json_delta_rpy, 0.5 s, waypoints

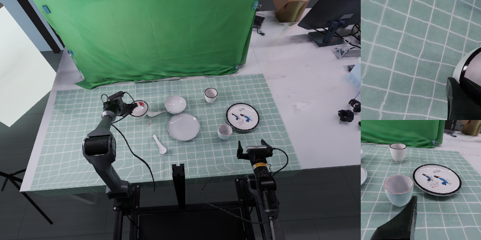R 173 -306 142, 95 -5 -32, -2 -100 8, 99. L 423 293 93, 44 -8 -89, 26 -94 21, 8. Camera -194 25 1022, 51 -1 -86, -6 -100 -2

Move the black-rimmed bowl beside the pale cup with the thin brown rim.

{"left": {"position": {"x": 1.9, "y": -202.9, "z": 36.3}, "rotation": {"roll": -0.3, "pitch": -1.8, "yaw": 0.5}, "grip": 0.00}}
